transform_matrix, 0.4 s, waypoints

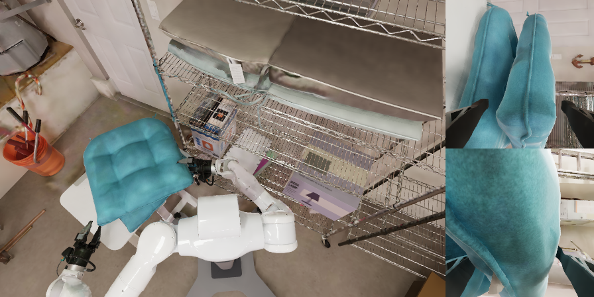R 398 176 166, 17 98 -10, -2 10 99, 87. L 114 574 165, 97 -21 -8, 8 -3 100, 88. Camera -125 -20 1230, 49 -1 -87, -7 -100 -2
right matrix: -0.985 -0.025 0.169 0.398 0.166 0.101 0.981 0.176 -0.042 0.995 -0.096 0.166; gripper: 0.087
left matrix: 0.217 0.076 0.973 0.114 0.976 -0.034 -0.215 0.574 0.017 0.997 -0.082 0.165; gripper: 0.088

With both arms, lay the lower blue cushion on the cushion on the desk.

right matrix: -0.984 -0.025 0.175 0.397 0.172 0.104 0.980 0.111 -0.042 0.994 -0.098 0.166; gripper: 0.088
left matrix: 0.167 0.109 0.980 0.067 0.985 -0.053 -0.162 0.593 0.034 0.993 -0.116 0.168
